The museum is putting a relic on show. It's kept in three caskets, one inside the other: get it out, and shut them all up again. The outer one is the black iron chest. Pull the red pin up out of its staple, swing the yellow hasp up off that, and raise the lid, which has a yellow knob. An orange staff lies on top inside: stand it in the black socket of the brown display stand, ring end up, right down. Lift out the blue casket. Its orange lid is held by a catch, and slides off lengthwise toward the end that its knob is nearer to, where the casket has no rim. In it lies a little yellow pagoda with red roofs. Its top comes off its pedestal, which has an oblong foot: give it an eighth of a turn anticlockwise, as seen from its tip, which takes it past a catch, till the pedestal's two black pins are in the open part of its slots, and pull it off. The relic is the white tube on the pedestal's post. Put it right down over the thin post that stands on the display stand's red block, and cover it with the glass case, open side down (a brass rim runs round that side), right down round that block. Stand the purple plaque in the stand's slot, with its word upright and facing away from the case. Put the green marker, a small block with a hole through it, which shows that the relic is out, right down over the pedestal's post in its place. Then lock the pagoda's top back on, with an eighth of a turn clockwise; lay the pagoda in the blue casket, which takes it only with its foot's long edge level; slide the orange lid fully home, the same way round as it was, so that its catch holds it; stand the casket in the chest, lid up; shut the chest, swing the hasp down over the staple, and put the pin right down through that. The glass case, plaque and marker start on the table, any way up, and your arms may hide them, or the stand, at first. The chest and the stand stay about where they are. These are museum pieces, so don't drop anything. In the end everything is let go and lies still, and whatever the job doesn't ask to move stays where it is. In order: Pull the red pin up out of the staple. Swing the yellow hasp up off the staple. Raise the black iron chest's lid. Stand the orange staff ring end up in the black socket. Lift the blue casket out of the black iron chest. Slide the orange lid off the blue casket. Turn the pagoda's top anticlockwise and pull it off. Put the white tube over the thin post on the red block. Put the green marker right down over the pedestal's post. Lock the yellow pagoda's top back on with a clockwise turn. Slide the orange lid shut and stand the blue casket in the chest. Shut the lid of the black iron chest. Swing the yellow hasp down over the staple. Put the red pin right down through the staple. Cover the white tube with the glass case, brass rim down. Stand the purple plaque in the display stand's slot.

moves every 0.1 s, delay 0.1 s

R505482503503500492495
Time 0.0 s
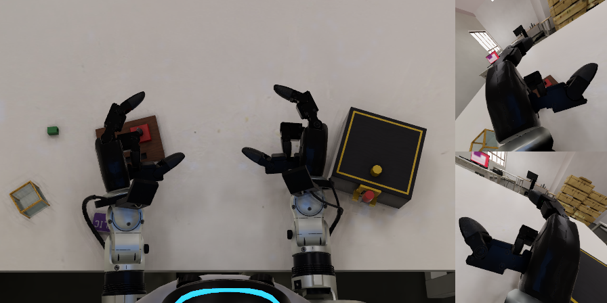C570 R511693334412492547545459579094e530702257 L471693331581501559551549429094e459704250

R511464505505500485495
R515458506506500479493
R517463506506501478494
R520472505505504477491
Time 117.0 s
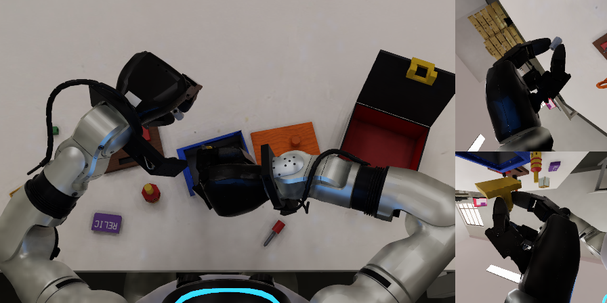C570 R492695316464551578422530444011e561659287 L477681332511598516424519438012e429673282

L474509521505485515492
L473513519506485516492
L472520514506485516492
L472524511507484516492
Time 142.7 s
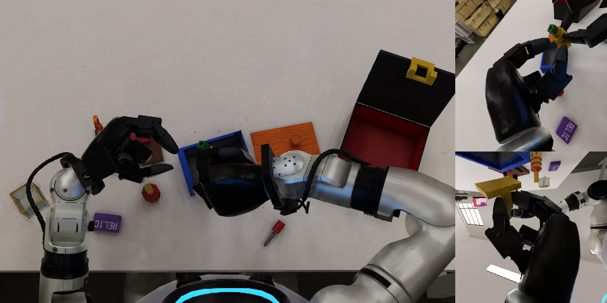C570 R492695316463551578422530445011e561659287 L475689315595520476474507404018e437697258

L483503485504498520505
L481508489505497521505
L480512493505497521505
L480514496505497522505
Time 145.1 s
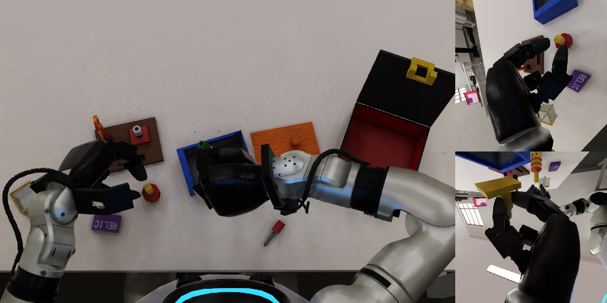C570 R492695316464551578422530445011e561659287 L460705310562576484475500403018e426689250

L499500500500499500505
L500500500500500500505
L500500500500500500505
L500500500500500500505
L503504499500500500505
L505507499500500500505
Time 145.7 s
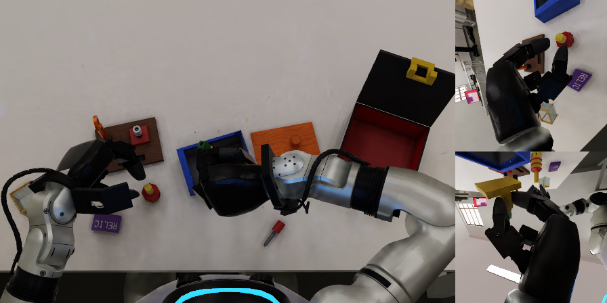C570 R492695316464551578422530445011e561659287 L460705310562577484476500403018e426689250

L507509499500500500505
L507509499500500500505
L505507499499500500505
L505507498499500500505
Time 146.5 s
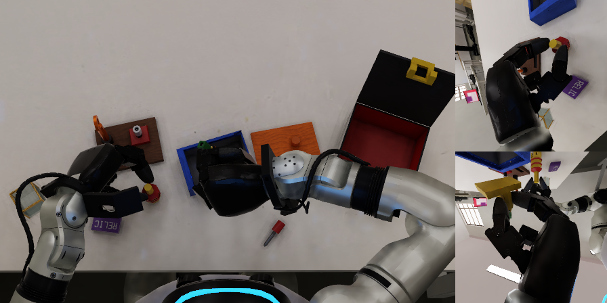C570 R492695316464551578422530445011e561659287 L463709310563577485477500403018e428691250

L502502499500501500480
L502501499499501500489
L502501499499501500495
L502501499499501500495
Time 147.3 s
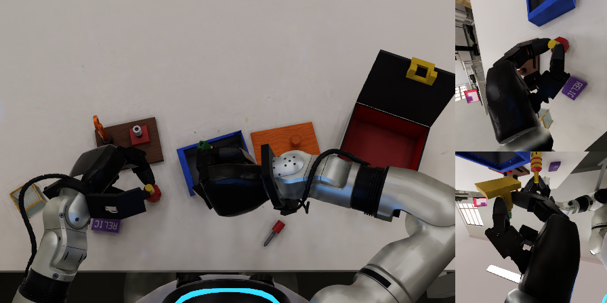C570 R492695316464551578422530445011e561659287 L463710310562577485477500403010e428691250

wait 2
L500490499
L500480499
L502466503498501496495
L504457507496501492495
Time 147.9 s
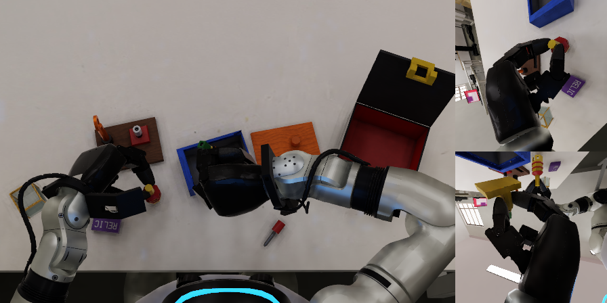C570 R492695316464551578422530445011e561659287 L463706310561578485477500403010e427690251

L509455510491502486495
L511458511487502484495
L512464513485502482495
L511469513484502481495
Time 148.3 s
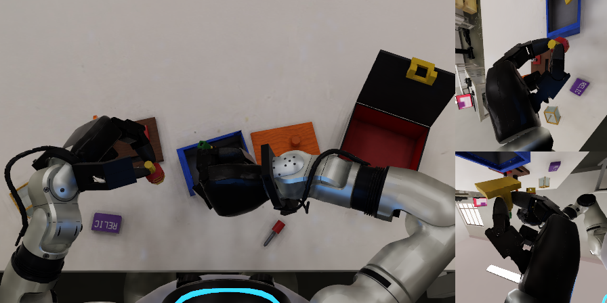C570 R492695316464551578422530445011e561659287 L466691314570568479474496403010e427687263

L511473513484502481495
L511473514485503481495
L512476514485503481495
L512478514486503481495
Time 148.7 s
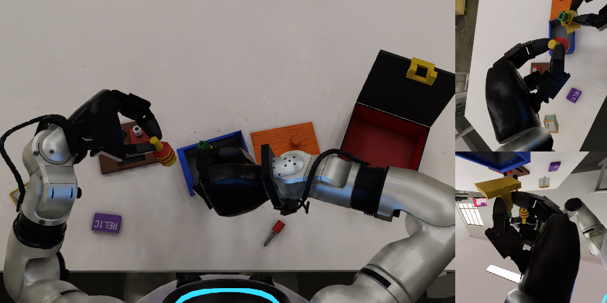C570 R492695316464551578422530445011e561659287 L470681320582548468471486405010e430684274

L512482514486503481495
L512484514486503481495
L512489513487503482495
L511493510490504485495
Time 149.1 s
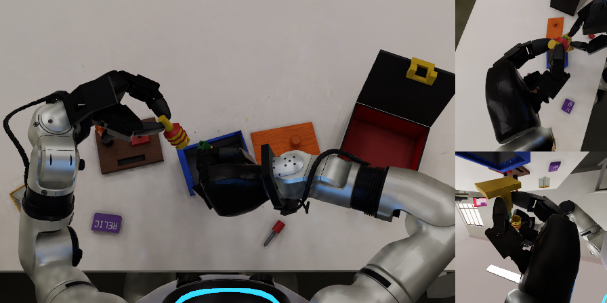C570 R492695316464551578422530445011e561659287 L474677325589525461466478409010e434683281

L508495506493503489495
L506497502498503493495
L506498498500503496495
L507499497501503497495
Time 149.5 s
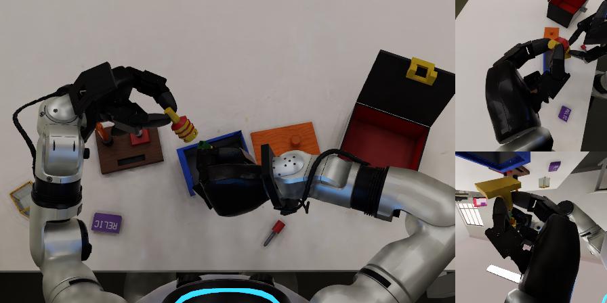C570 R492695316464551578422530445011e561659287 L476678328590513459463474411010e437683283

L507500497501502497495
L508501496501503497495
L507500497502503498495
L505497498502502498495
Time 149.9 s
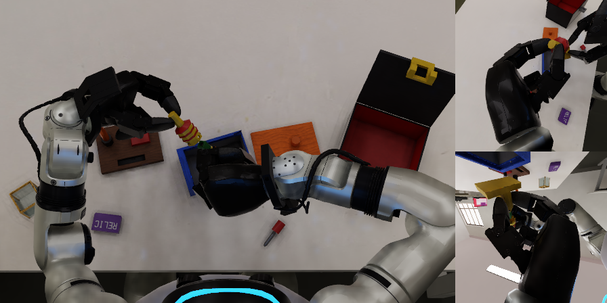C570 R492695316464551578422530445011e561659287 L477680327590512459463473411009e438685282

L504495498502502498495
L503494498501502498495
L503494499
L503494499
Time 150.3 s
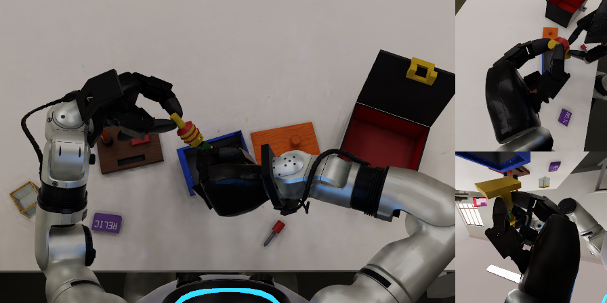C570 R492695316464551578422530445011e561659287 L478680327590512459463474411009e438685282

L503495499
L502496499
L501498500
hold
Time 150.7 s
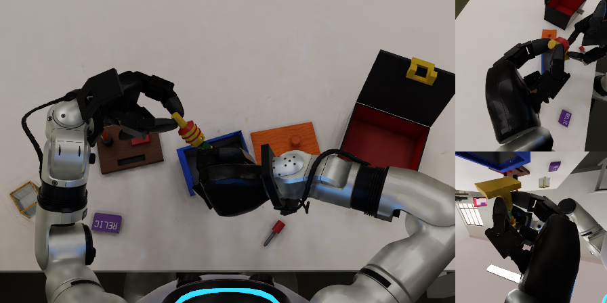C570 R492695316464551578422530445011e561659287 L478679327590511457461475411009e438685282

hold
hold
L501501501500501500495
L501503501499502501495
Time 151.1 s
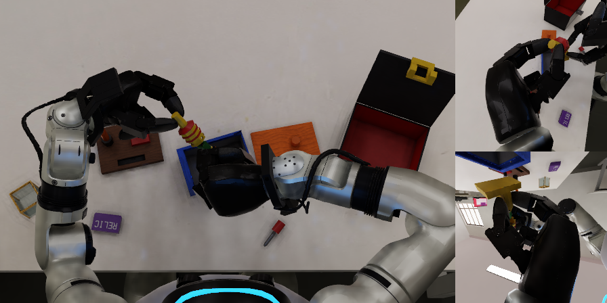C570 R492695316464551578422530445011e561659287 L478679327590511457461475411009e438685282

L501504502
L501505502498502501495
L501505501
L502506500
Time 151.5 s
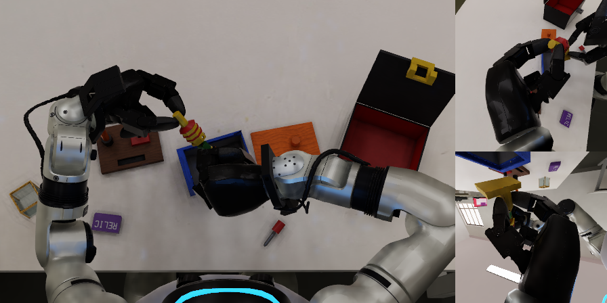C570 R492695316464551578422530445011e561659287 L479680327589511456460474412009e439685283

L503505498
L502505498
L502503497
L502501496
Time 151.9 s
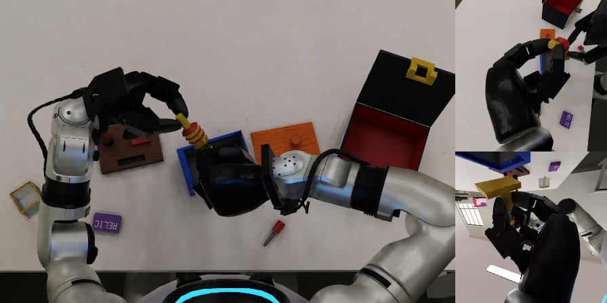C570 R492695316464551578422530445011e561659287 L480681327588510455458474413009e439685282

L502501494506497504495
L502500493513495508495
L503501493516494510495
L503502494515494511495
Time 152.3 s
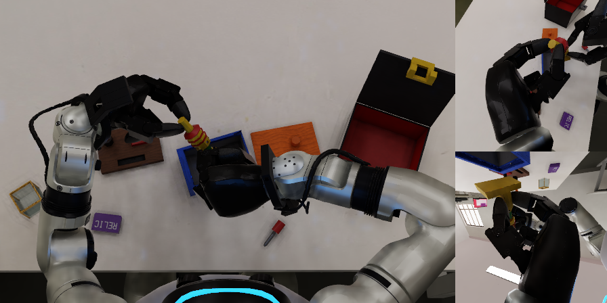C570 R492695316464551578423530444011e561659287 L481680325589518459463480409009e439687280

L503506496511495509495
L504509497507496507495
R499498500 L502510498503497504495
L501509499502498503495
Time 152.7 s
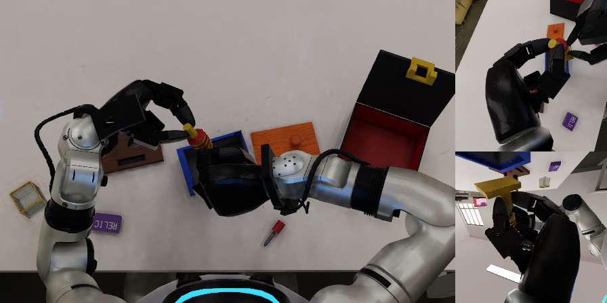C570 R492695316464551578422530445011e561659287 L482681323589530465467489406009e438689278

L502511499501498502495
L502511499
R499498500 L502512499
R498496501 L502513499499499503495
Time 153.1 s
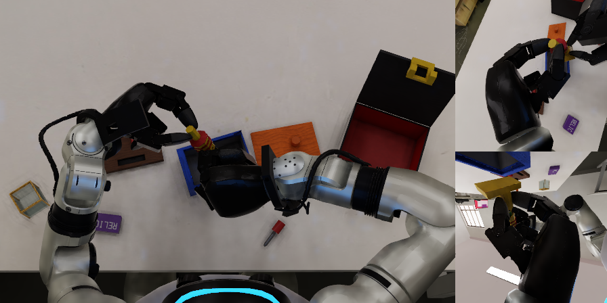C570 R493696316465552578423531445011e561659287 L483682323589530467468491406009e439690277

R498496500 L500500500500500500495
R498496500 L500500500
R498497501
L500505500
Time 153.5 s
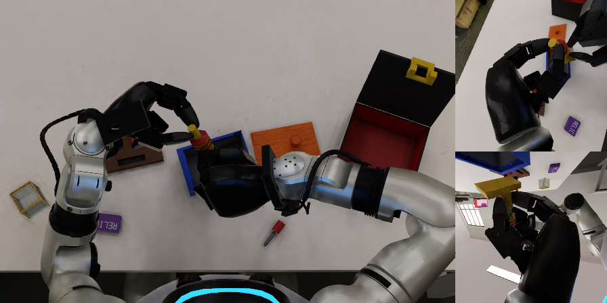C570 R493695316464551578422530445011e561659287 L484681323589531467468493406009e439690277

L499505500
L499505500
L499505500
L499505499
L499505500
L499505500
R502502500 L499503501
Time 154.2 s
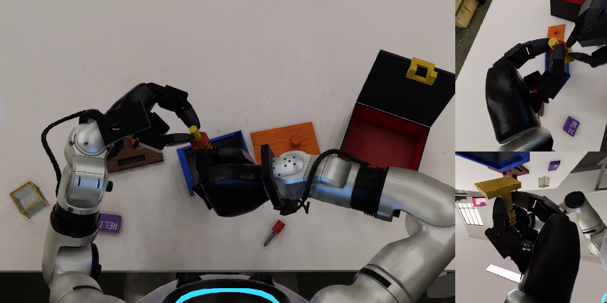C570 R492694316463550578422529444011e561659287 L484682323589530466467492406009e440690277

R502503500 L499502501
R502502500
R502502500
R502502500
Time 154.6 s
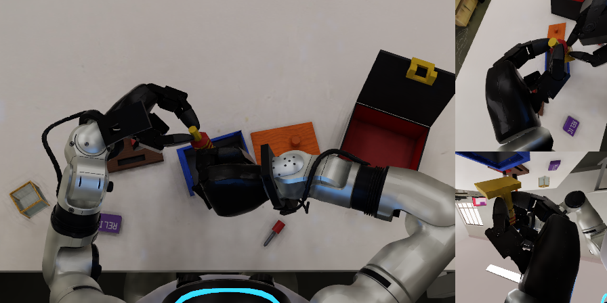C570 R492694316463550578422530444011e561659287 L484683323589530467468491406009e440691277

R502502500
R501502500
L498500500500500495495
L497501500500500490495
L496500500500499487495
L496497500500500485495
L500497499500501489495
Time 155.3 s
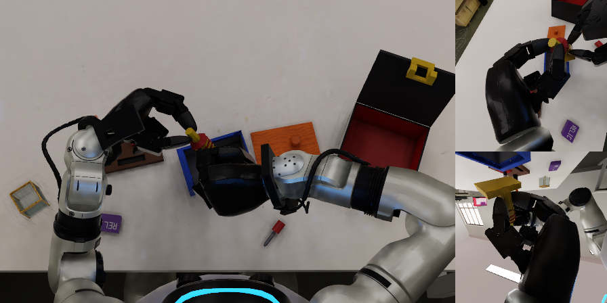C570 R492694316463550578422530445011e561659287 L483685323592522468469492405009e441693274

L502498498501501493495
L504499497502501497495
L505500497502501497495
L505498497502502498495
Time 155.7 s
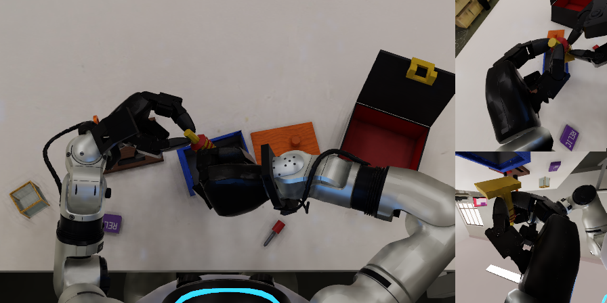C570 R492695316464551578422530445011e561659287 L482686323594516469469493405009e443695272

L504497498502502498495
L503496498
L503496498
L503496498
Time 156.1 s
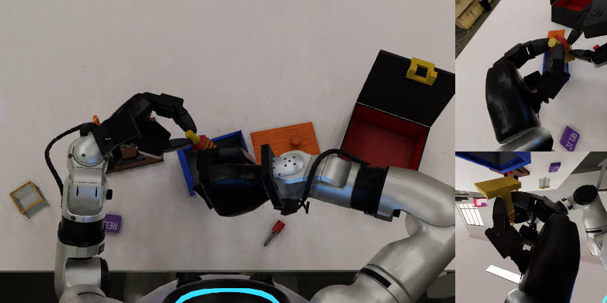C570 R492695316464551578422530445011e561659287 L483686323594516469469494405009e443695272

L503496498
L503496498
L503497498
L502497498
L501498498
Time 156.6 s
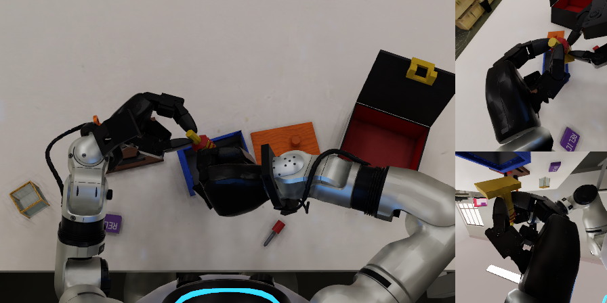C570 R492695316464551578422530445011e561659287 L483686323594515469469495405009e443695272

L501498499
hold
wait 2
R501500500498496500494 L500500500502505499495
R501500500496492501494 L501500501505510497495
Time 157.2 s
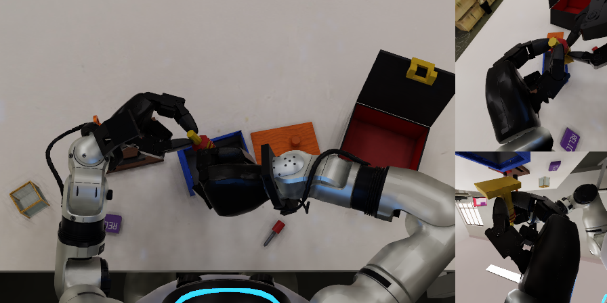C570 R492695316463551578423529444011e561659287 L483686322593515468468496405009e443695272

R502500501495490502494 L500500502507514496495
R502500502495490502494 L500500502508514496495
R502500502494489502494 L500501502508514496495
R502500502494489502494 L500501501508514496495
